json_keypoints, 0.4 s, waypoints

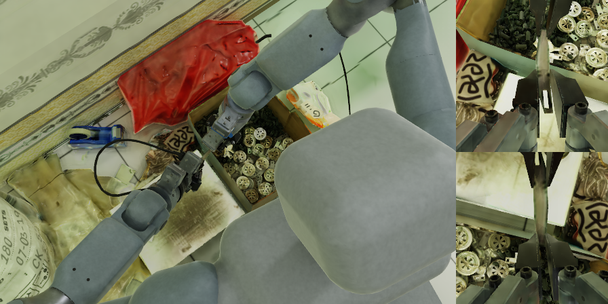R 347 36 190, -4 37 -93, 89 44 14, 7. L 324 80 202, 34 -57 -75, -88 -47 -4, 10. Camera 16 158 1479, 23 -12 -97, -46 -89 0
{"right": {"points": [351.8, -9.2, 301.2, 335.0, 29.8, 188.2, 358.6, 41.6, 191.9]}, "left": {"points": [283.7, 148.2, 291.5, 311.1, 72.4, 201.4, 337.9, 86.8, 202.5]}}

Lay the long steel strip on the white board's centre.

{"right": {"points": [352.0, -15.6, 308.0, 326.7, 19.3, 193.7, 366.7, 39.6, 200.0]}, "left": {"points": [284.1, 148.8, 291.3, 316.1, 75.5, 201.3, 333.6, 84.9, 202.1]}}
